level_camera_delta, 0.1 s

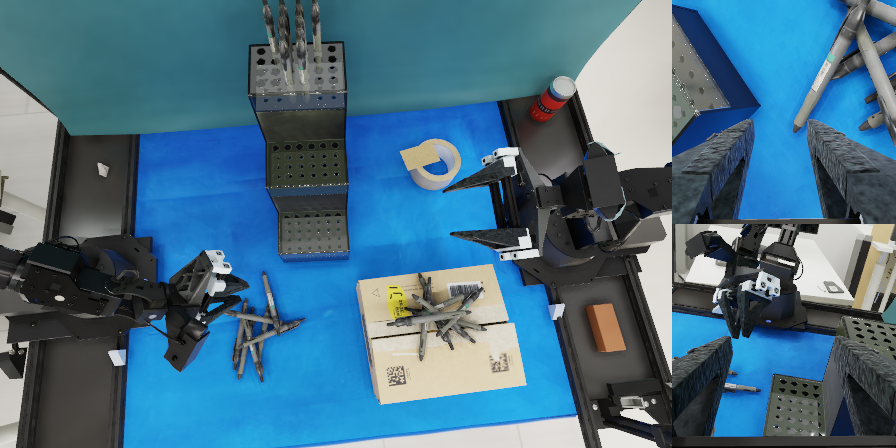R 166 473 162, -98 -11 -14, -13 -16 98, 56. L -173 662 70, 66 75 9, -51 54 -67, 28. Camera 779, 0 96 29, 100 0 0

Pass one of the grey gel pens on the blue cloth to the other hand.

R500500500 L497522502514516504499
